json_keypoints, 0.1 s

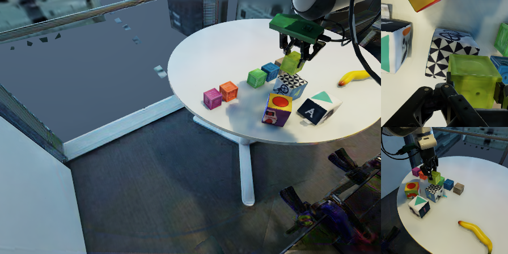R 581 -167 151, 4 -14 -99, 99 13 2, 49. Camera 250 416 526, 57 -28 -78, -50 -86 -6
{"arm": {"points": [576.6, -149.9, 269.3, 547.2, -171.8, 150.0, 615.4, -162.6, 151.4]}}

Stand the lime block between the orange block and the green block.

{"arm": {"points": [647.0, -86.6, 261.7, 632.4, -107.6, 143.6, 661.1, -106.7, 143.4]}}
